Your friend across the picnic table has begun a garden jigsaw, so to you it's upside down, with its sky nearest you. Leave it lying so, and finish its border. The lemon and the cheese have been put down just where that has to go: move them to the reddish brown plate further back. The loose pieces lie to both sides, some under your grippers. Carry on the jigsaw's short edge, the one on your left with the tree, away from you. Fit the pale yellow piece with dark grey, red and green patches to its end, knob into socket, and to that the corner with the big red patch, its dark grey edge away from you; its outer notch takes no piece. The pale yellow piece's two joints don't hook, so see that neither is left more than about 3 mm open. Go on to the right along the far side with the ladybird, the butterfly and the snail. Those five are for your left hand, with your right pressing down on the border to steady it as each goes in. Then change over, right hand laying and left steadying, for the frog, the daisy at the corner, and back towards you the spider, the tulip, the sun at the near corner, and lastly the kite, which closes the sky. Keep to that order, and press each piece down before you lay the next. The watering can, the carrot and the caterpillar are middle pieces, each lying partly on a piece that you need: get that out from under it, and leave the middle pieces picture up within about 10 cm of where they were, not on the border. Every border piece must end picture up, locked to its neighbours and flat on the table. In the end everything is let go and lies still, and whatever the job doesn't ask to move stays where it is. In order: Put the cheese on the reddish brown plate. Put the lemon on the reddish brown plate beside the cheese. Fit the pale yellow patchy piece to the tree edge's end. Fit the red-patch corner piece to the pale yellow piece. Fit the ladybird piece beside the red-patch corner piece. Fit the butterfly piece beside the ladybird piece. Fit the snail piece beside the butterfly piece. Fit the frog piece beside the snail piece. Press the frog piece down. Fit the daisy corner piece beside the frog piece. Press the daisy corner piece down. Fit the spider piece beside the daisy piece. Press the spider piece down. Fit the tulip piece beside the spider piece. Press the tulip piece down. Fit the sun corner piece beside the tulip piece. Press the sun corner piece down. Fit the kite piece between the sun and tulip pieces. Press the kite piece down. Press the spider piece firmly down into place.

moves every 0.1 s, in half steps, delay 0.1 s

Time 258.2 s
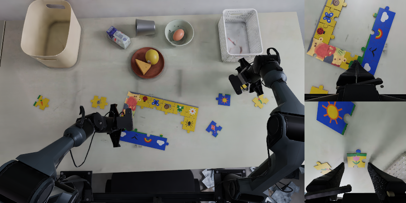C578 R600704315515599505462502593065 L471706268535593505509501400000

R500516500 L496508493
R501512501 L496508493
R501508501 L496508493
R501506501 L494508494
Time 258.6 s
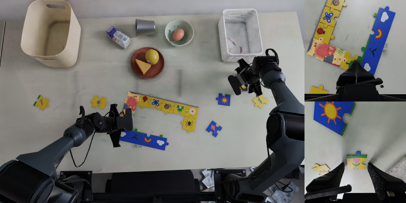C578 R600706315515599505462501592065 L471706268535593505509501400000

R501506501 L494508494
R501506501501502499495 L496508493
R501506501501502499495 L496508493
R501506501501500499495 L496508493
R500506500500500500495 L496508493
R499506501500500500495 L494508494
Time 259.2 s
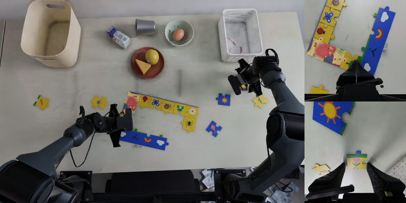C578 R600706315516599505463501593059 L471706268535593505509501400000

R499504501500500500495 L494508494
R499504501500500500495 L496508493
R499504501500500500495 L496508493
R499504501500500500495 L496508493
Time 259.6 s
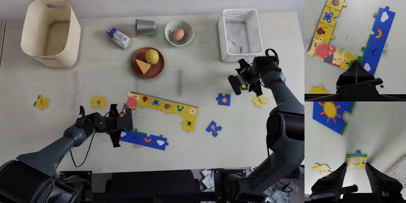C578 R600706315516599505463502593052 L471706268535593505509501400000

R499504501501500501495 L494508494
R499504501501500501495 L494508494
R497504500500500500495 L496508493
R499504501500500500495 L496508493
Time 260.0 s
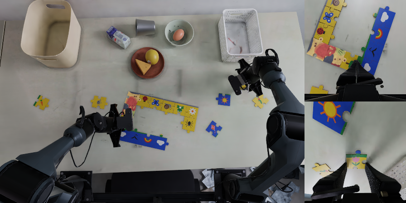C578 R600706315516599505463502593050 L471706268535593505509501400000

R499504501501500501509 L496508493
R497504500 L496508493
R497490500 L494508494
R497478500503498500500 L494508494
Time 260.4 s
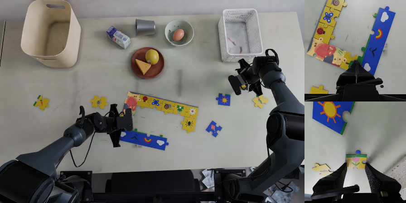C578 R600706315516599505463501593050 L471706268535593505509501400000

R497466500 L496508493
R499452499 L496508493
R499456499 L496508493
R497462500 L496508493
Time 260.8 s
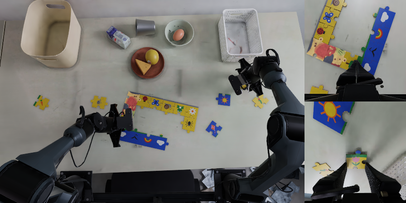C578 R600704315516598506463500593050 L471706268535593505509501400000

R499470499 L496508493
R499472499 L494508494
R499470499 L494508494
R499472499 L496508493
R499476499 L496508493
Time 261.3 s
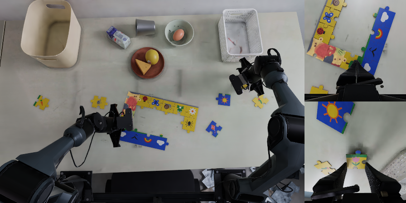C578 R600702315516598506462500593050 L471706268535593505509501400000

R500486500 L496508493
R500494500 L494508494
L494508494
L496508493
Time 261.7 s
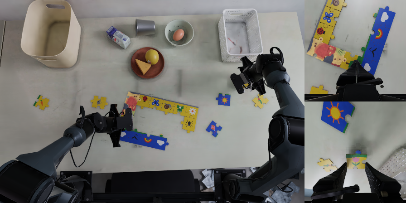C578 R600700315516598507462500593050 L471706268535593505509501400000

L496508493
L496508493
R480494483 L494508494
R461490466 L494508494
R442494450 L496508493
R432502446 L496508493
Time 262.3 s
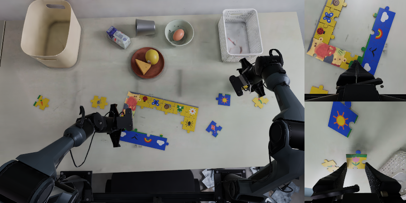C578 R597698311516599506462501593050 L471706268535593505509501400000

R434506447 L496508493
R437506447503492500500 L496508493
R438506449503482500500 L494508494
R439506450501476499500 L494508494
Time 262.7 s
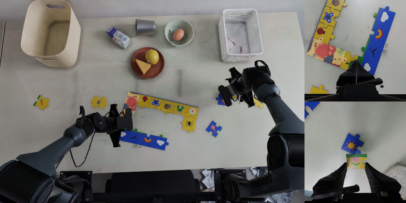C578 R585698301515599505461501592050 L471706268535593505509501400000

R437506450503472497500 L496508493
R435506449503470497500 L496508493
R438506449504470499500 L496508493
R438506449503472500500 L494508494
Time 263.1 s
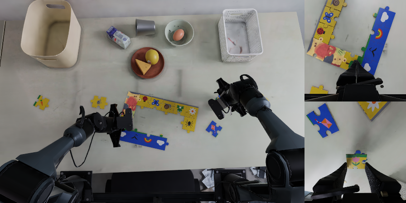C578 R576698293514599507449501586050 L471706268535593505509501400000

R437508447501472499500 L494508494
R435506449501472499500 L496508493
R437506447501472499500 L496508493
R437506447503472500500 L496508493
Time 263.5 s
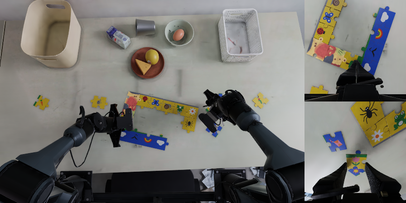C578 R564698283513599510434501575050 L471706268535593505509501400000

R437506447503472500500 L494508494
R435506446503472500500 L494508494
R435506446503472500500 L496508493
R437506445503472500500 L496508493
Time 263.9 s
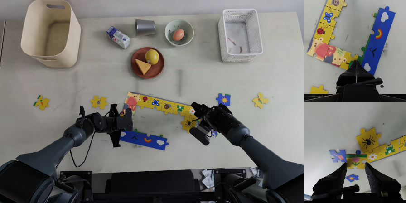C578 R552698274511599512422501563050 L471706268535593505509501400000

R439506447501474501500 L496508493
R445506453500478500500 L496508493
R454506459501480499500 L496508493
R462506464500484500500 L494508494
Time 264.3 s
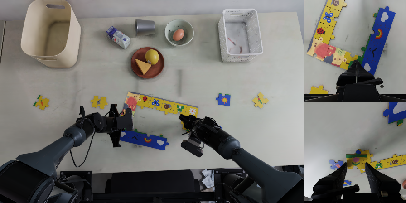C578 R542698266509599514414500551050 L471706268535593505509501400000

R472506472501488501500 L494508494
R483510483501480499500 L496508493
R489516489501470499500 L496508493
R494522494501462499500 L496508493
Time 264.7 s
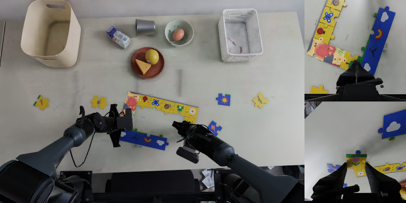C578 R537698261507599515410500543050 L471706268535593505510501400000

R496524499503458500500 L494508494
R500520500501468499500 L494508494
R500520497501480499500 L496508493
R501520496500490497500 L496508493
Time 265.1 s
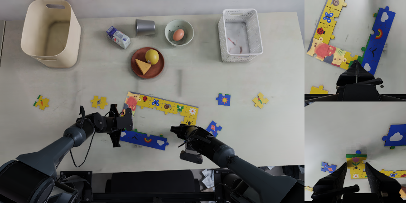C578 R536700261504599517403499525050 L471706268535593505510501400000

R500520494 L496508493
R500520494 L494508494
R501520493 L494508494
R503520494 L496508493
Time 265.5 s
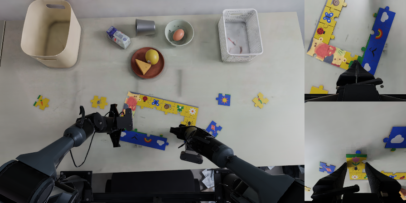C578 R536701261504598517403500523050 L471706268535593505510501400000

R503518494 L496508493
R503518494 L496508493
R503516494 L496508493
R504514496 L496508493
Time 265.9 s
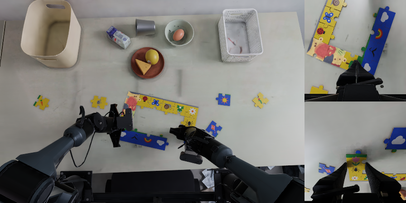C578 R536702260504598517403500523050 L471706268535593505510501400000

R503512497 L494508494
R503512497 L494508494
R503510497 L496508493
R501506499 L496508493
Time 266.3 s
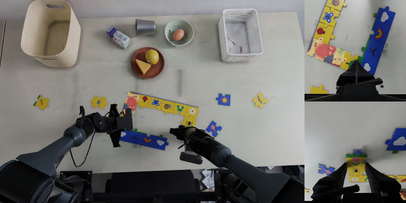C578 R536703260504598517403500522050 L471706268535593505510501400000

L496508493
L494508494
L494508494
L496508493
L496508493
L496508493
L494508494
R499502499 L494508494
R499504496 L496508493
R499504496 L496508493
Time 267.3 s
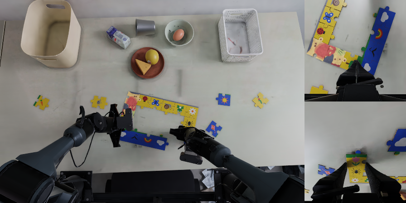C578 R536704260504598517402501522050 L471706268535593505510501400000

R499504496 L496508493
R499504496 L496508493
R497504497 L496508493
R499504499 L494508494
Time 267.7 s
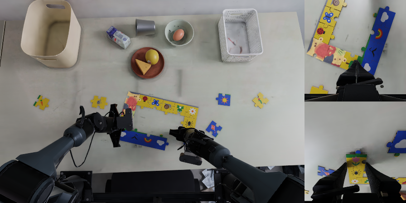C578 R536704259504598517402501522050 L471706268535593505510501400000

R500504500 L494508494
R500504500 L494508494
R500504500 L496508493
R500506500 L496508493
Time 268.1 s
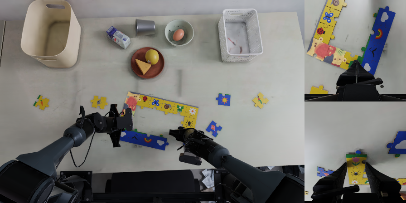C578 R536705259504598517402501522050 L471706268535593505510501400000

R500506500 L496508493
R500506500 L496508493
L496508493
L494508494
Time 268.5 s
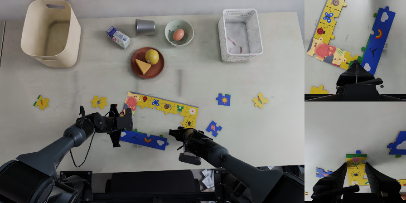C578 R536706259504598517402501522050 L471706268535593505510501400000

L494508494
L496508493
L496508493
L496508493
L496508493
L494508494
L494508494
L496508493
L496508493
L496508493
R500500500500500503490 L494508494
R500498500 L494508494
R500498500499500501510 L496508493
R499500499500500500516 L496508493
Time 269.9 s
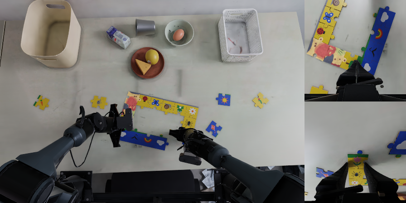C578 R536705259504598517402500522046 L471706268535593505510501400000

R499500499500500500509 L496508493
L496508493
L496508493
L494508494
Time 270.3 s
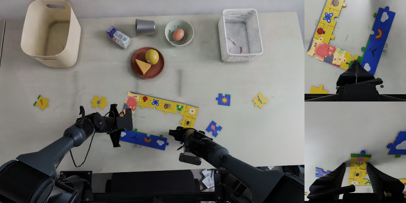C578 R536705259504598517402500521058 L471706268535593505510501400000

R503478497 L494508494
R503456497 L494508494
R503460497 L496508493
R501470499 L496508493
R501488499499502501460 L496508493
R500496500499502501460 L496508493
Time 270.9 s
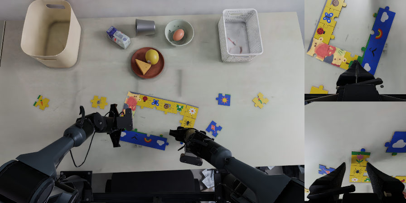C578 R536703259504598517402500521051 L471706268535593505510501400000

R499502501500502500473 L496508493
R500508500500502500492 L494508494
R499506499 L494508494
L494508494
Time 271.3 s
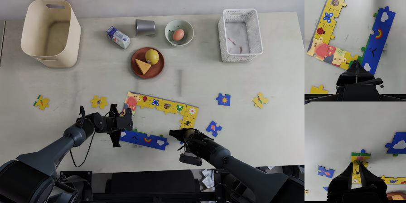C578 R536704259504599517402500521017 L471706268535593505510501400000

R501496501 L496508493
R501494501 L496508493
R503494500 L496508493
R503496500 L496508493
R501500501 L496508493
R499506501 L494508494
R500512500 L494508494
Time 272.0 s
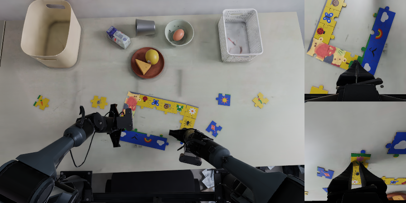C578 R536704259504599517402500522017 L471706268535593505510501400000

R503516497 L496508493
R503514497 L496508493
R501510499 L496508493
R501510496 L494508494
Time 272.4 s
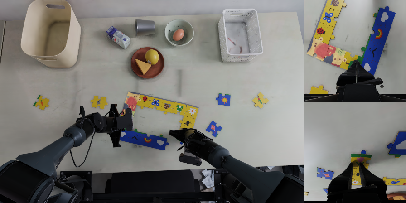C578 R536705259504598517403500522017 L471706268535593505510501400000

R501510496 L494508494
R500510497 L494508494
R500510497 L496508493
R501510496 L496508493
R501510496 L496508493
R501510496 L496508493
R501510496 L496508493
R503510497 L494508494
R501510496 L494508494
R500510497 L496508493
R500510497 L496508493
R501486496 L496508493
R501460496 L496508493
R503460494 L494508494
R501468496 L494508494
R499482499499500501540 L496508493
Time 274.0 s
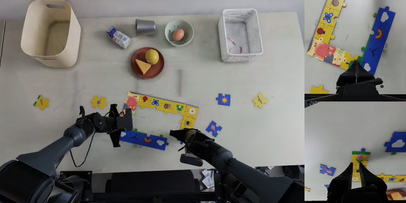C578 R536701259504598518402500521017 L471706268535593505510501400000

R497488500499500501540 L496508493
R497490500499500501533 L496508493
R499490501500500500514 L494508494
R499490501501500501505 L494508494
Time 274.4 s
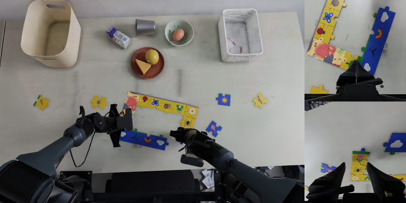C578 R536701258504598517402500521062 L471706268535593505510501400000

R499492501 L496508493
R499494501 L496508493
R499496501 L496508493
L494508494
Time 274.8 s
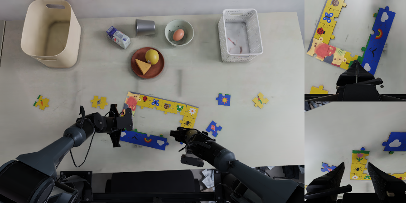C578 R536700258503598518402500521064 L471706268535593505510501400000

L494508494
L494508494
L496508493
L496508493
L496508493
L496508493
R506498503497516500512 L496508493
R511494509497532500512 L494508494
